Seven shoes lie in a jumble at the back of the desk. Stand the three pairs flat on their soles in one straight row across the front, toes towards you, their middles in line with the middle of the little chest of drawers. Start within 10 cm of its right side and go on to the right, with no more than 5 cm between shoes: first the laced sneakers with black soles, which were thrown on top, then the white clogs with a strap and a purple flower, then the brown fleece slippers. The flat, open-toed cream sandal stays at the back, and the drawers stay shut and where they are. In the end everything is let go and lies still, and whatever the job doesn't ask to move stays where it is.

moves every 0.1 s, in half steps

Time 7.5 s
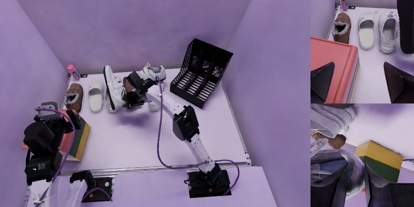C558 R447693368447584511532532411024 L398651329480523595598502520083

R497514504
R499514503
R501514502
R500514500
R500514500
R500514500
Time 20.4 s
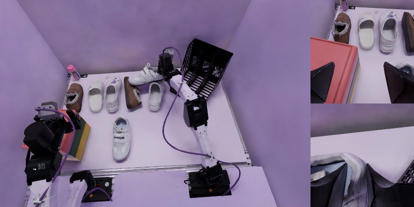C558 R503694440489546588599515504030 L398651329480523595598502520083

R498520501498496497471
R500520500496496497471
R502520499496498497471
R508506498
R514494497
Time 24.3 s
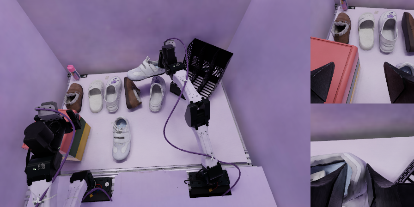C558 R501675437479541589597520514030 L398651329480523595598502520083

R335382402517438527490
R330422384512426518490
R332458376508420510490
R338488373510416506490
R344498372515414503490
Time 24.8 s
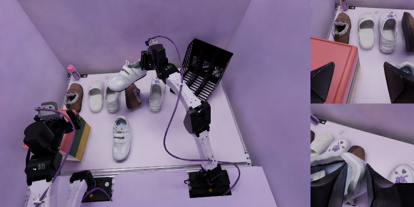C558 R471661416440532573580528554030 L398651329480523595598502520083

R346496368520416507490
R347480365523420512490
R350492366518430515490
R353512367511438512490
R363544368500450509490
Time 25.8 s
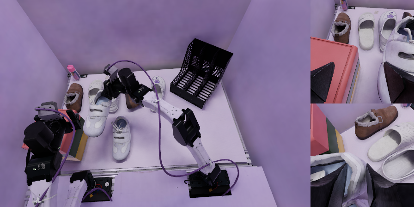C558 R423666368405521524529527592030 L398651329480523595598502520083

R423638431499482487490
R435648445505484484490
R450650459511486483490
R457642469514488483490
R467634477514490483490
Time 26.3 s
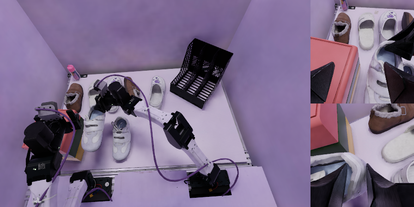C558 R412680357404524515520521596030 L398651329480523595598502520083

R471628482515492485490
R479626487512494484490
R483626491508496486490
R488624495504498486490
R494622497500500488490
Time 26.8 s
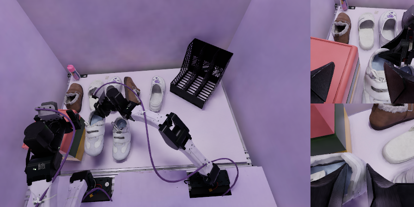C558 R409689355404526513517514598030 L398651329480523595598502520083

R495616496499500489490
R495610496497500490490
R495604496497500490490
R494602494497500490490
R496600493497500490490
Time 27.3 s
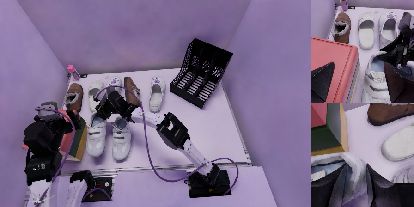C558 R409695355404526514518513598030 L398651329480523595598502520083

R498600492497498490490
R500600491496498489490
R500598491496498489490
R500592491496498489490
R500588491496498489490
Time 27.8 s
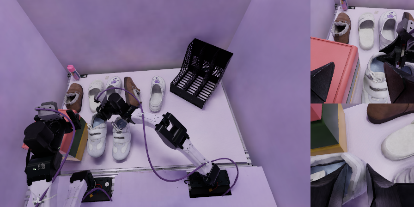C558 R408698356404525514518513598030 L398651329480523595598502520083

R501584490496498489490
R500582488496498489490
R500582488496498489490
R500582488496498489490
R503578489493498488490
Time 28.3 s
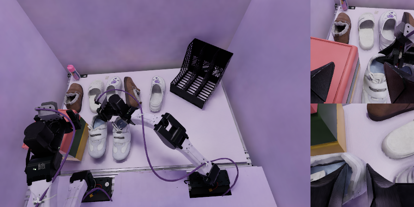C558 R408704355405527514518513598030 L398651329480523595598502520083

R504558491495500491490
R503522496
R498490501
R498486501
R498488501
R498488501
R498488501
R500488500
R500488500
R500488500
R500488500
R500490500
R500490500
R500490500
R500490500
R500490500
R500490500
R500490500
R500490500500500500538
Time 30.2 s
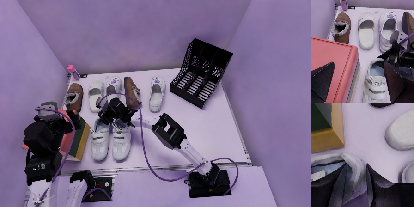C558 R409711354406531513518514597030 L398651329480523595598502520083

R500490500500500500538
R500492500500500500535
hold
R502522499499498494500
R503532498498498492500
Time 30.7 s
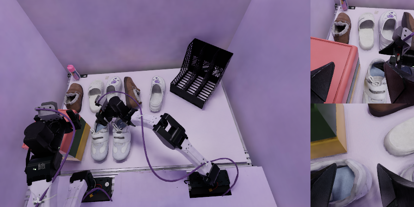C558 R408705354405527514518513597066 L398651329480523595598502520083

R504532500498498492500
R526520497498500492500 L506502510492496486482
R548508496499500494500 L510504522483494470482
R580476496 L514508538471488452486
R603432500503502498500 L520518548461482437500
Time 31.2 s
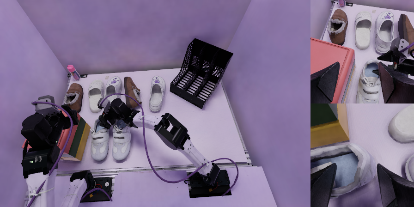C558 R415708351406533512518516597066 L398649334481530593597491523065

R617382522508508507500 L526532552452474426500
R631366542510514506500 L529536548450468423500
R647392551504522500500 L530536545450460423500
R659432551497528490500 L530534541449454425500
R671476540490532483500 L531534543450450427500
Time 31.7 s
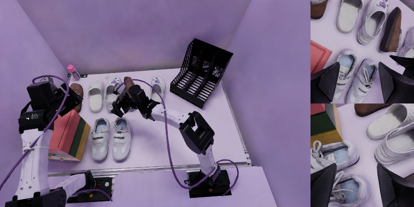C558 R439681359407527525529512595066 L402652349486562577580461546065

R677500534485536477500 L531532543450444431500
R683510529484540475500 L530538545451440436500
R686510525485544477500 L531544547451438440500
R689512518486546478500 L529552548449436446500
R689514511486548478500 L527560549449434450500
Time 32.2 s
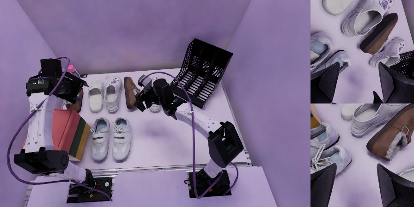C558 R472673363418535545552514584066 L405657365491582556542452577065

R689518502486550478500 L528578546447434458500
R690522495486552478500 L529596543446436464500
R690528483487552480500 L531620535441442471500
R691530476488554482500 L531636531439446477500
R690534467488556482500 L536650515438456484500
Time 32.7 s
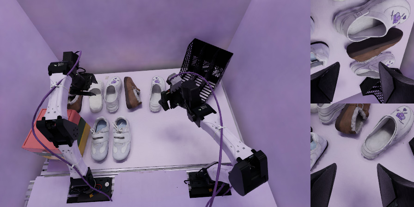C558 R507667362438540567576511564066 L410677381496596529505471596065

R686536460490558483500 L541654500438464491500
R683538451492562482500 L544636480445478496500
R681544443493564483500 L543614471452486499500
R679548435493566483500 L528570464464492502500
R676550429493568483500 L516534463474494503500
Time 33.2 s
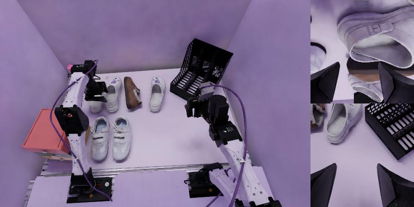C558 R540664351469537588595505531066 L417700383499600505493495600065

R660556425493566483500 L506512465481496504500
R643560425491564484500 L504502466483498503500
R597562448488544486500 L504502466483498503500
R557558475483528491500 L504502466486500503500
R529552498482514492500 L503506469486500503500
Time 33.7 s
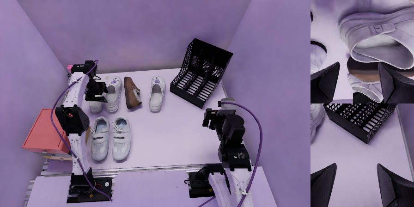C558 R560665339498532595600500502066 L417700383499600503492497600065

R518554504481508495500 L503508473486500503500
R515548506482506496500 L502506478490500503500
R513546507484506495500 L499504487494500501500
R510538506486504496500 L498504497
R508524502491504496500
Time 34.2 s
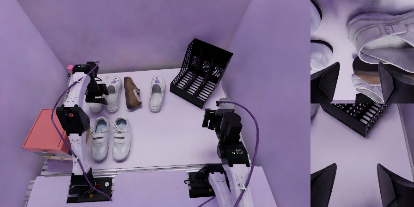C558 R561671340501539592600498500066 L418700380498600498492502600065

R506506499
R502496499
R500494500
R500494500
R500494500
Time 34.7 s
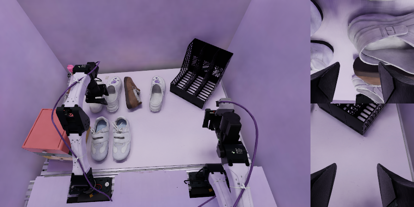C558 R562672340502541591600497499066 L418701379498600497492502600065

R500494500
R498494501
R497494499
R496496500
R498496501
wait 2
R497496502
R496496500
R498496501
R500496500
hold
L509516500496500500500
L520532498491500500500
L522550499491500500500
L529568498493500499500
L528572501
L524560510
L519532522509496500500
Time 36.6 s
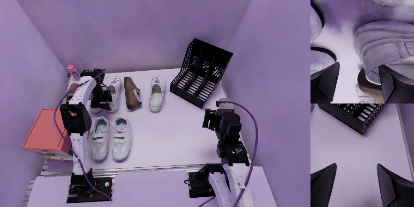C558 R562672340502541591600497499066 L421713376497599489493511599065

L517520523511496499500
L515510519509498500500
L512504514509498500500
L511498512506498499500
L509496509506498499500
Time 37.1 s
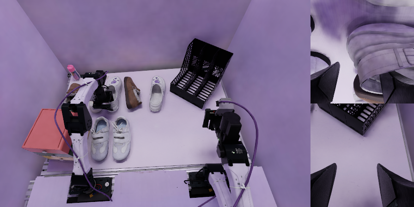C558 R562672340502540591600497499066 L422717378497600491493508599065

L508490507504498500460
L508490507504498500460
L506490503504498500460
L503492501502498499473
L503492501502500499475
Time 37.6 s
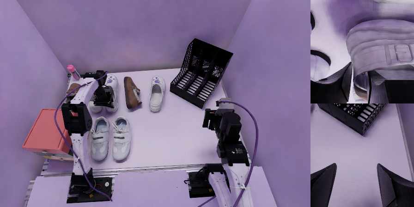C558 R562672340502540591600497499066 L423716377498600491492509599021

L502494508504500500480
L502494512506500499481
L502494512506500499481
L502496512506500499482
L502484512506500499490
L501472511506500499490
L501452511506500499490
L502434508506500499490
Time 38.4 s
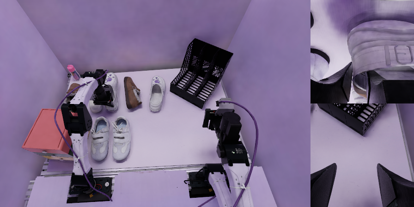C558 R562672340502540591600497499066 L423713379498600494492505600020

L502420499
L501422486499500498490
L501448477495500498490
L501478472490500499490
L499494473487500498490
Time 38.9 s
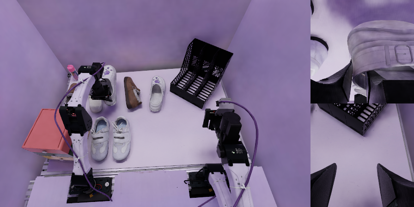C558 R562672340502540591600497499066 L423703381498600499492501600020

L500494479490500499490
L500494484493500499490
L500496488
L501500493
hold
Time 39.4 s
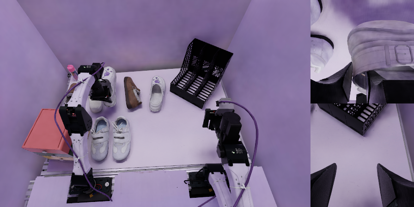C558 R562672340502540591600497499066 L423702378498600495492504600020

hold
hold
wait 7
L509476511511512499490
L520448519521524497490
L531426524532544496490
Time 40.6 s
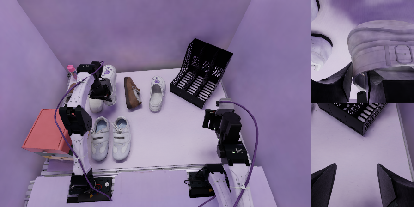C558 R562672340502540591600497499066 L424699380498600500496500600020

L544412521539562496490
L549418509538578499490
L550418504539588501490
L547424499537594500490
L546436493533598502490
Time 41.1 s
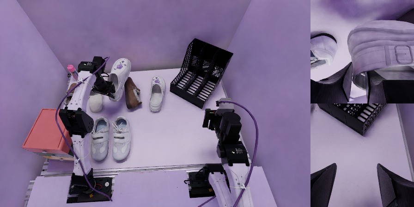C558 R562672340502540592600497499066 L432691380503599514538487592020

L550452486529600502490
L556462478526602502490
L569466471525604500490
L576470464522604499490
L581472457522604499490
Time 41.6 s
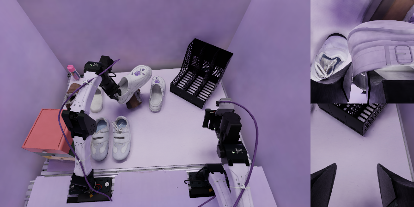C558 R562672340502540592600497499066 L442688374510598517582483555020

L585476451520602498490
L586478445520602498490
L586474445520602498490
L582482445521600500490
L576490444519600501490
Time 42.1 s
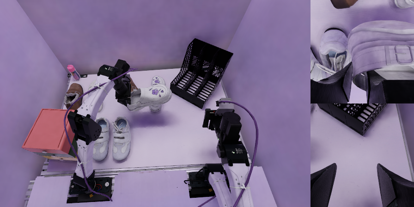C558 R562672340502540592600497499066 L457688364515598514599485498019

L564508446516598505490
L554518454516598507490
L550524470519596510490
L545524482525594511490
L546518500534592511490
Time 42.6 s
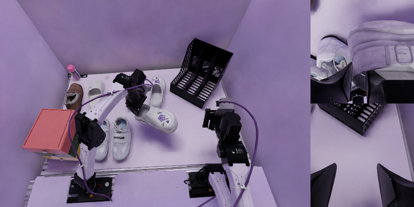C558 R562672340502540592600497499066 L468695355514599509583494444019

L546512513539590508490
L542502527542584506490
L539496533544578505490
L528496535541570507490
L522498531537564509490
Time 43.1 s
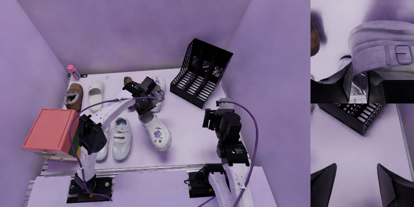C558 R562672340502540592600497499066 L475700357515597520547511413019

L510502526529558511490
L503504521526552513490
L493506516519548514490
L486506512515544515490
L483502507512538514490
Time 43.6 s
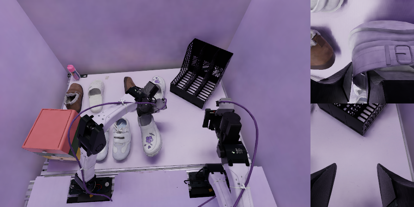C558 R562672340502540592600497499066 L474704360512596524520522404019

L482502505511536515490
L481506499507528512490
L482512496504522511490
L488518495504516507490
L492522498505510504490
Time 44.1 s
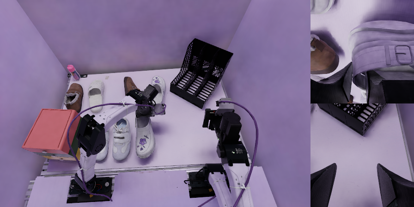C558 R562672340502540592600497499066 L472709360508597523505523403019

L496522500505508502490
L498520501506506499490
L501518502506504499490
L500518500
L500514500
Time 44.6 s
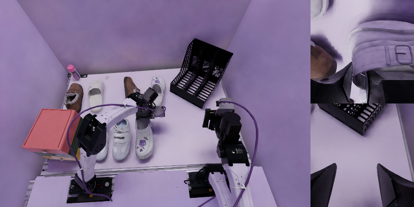C558 R562672340502540592600497499066 L472714360509597524504524403019

L499516498
L498516497
L497516495
L497512495
L497510495
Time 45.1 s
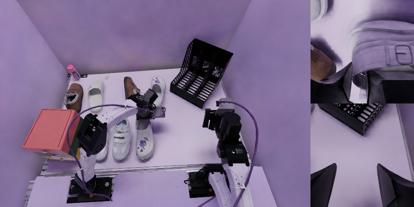C558 R562672340502540592600497499066 L472716360509596526504525403019

L497506495
L496506493
L495506491
L495506491
L495506491
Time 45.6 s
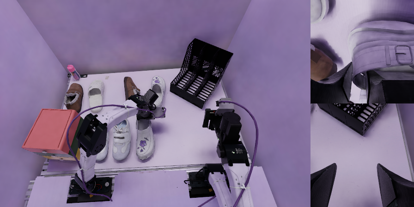C558 R562672340502540592600497499066 L472716360509596527503527404019

L493506492
L492506493
L493506495
L493506495
L493506495
L494506494
L494506494
L494504494
L494504494
L494504494
L494504494
L495504496
L498504497
L498504497
L498504497
L498504497
L498504497
L498504497
L498502497497500502520
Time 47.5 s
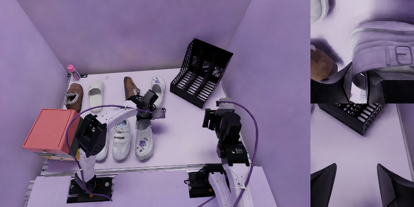C558 R562672340502540592600497499066 L472716360510596527502527404019

L498502497497500502520
L499502498498500501518
L507502508
L513500516505500493500
L513500516505500493500
L515500515506500494500
L523472508508500493500
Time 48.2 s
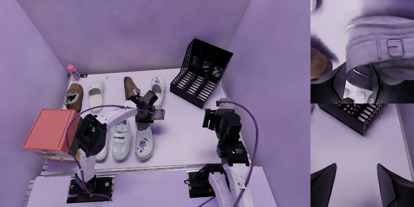C558 R562672340502540592600497499066 L470717358506597523501523403037

L529446502508500493500
L528422496508500493500
L529404486506500494500
L535398489510490494513
L538392499517478490513
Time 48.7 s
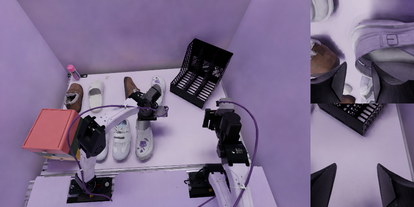C558 R562672340502540592600497499066 L477706358511596527503527404045

L546404525531458482510
L545426544539440480500
L532460553538424479500
L532478565544416476500
L525494566543410471500
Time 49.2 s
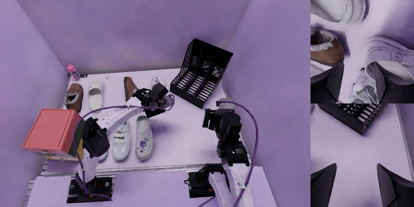C558 R562672340502540592600497499066 L484699364508589546537540416050

L523496565547408469500
L524488564550408463500
L526478563556408460500
L525470562559410454500
L526464559562412452500
